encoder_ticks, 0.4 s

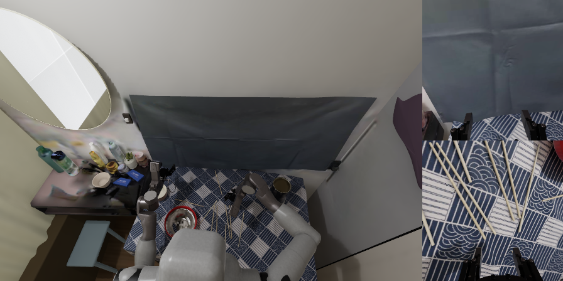R joints 57 45 -62 -93 -14 -27 80, 427 -125 85, 4 33 -94, 39 87 32, 46. L joints -11 10 0 -117 -10 52 -3, 576 245 244, 96 -11 -26, -11 -99 -1, 70. Camera -54 -62 1183, 66 4 -75, 3 -100 -3
2698,2558,1340,988,1888,1737,2953,46,1927,2167,2047,722,1939,2641,2015,70

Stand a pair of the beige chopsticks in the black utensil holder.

2892,2451,1047,1039,1859,1638,2952,45,1927,2167,2047,722,1939,2641,2015,70
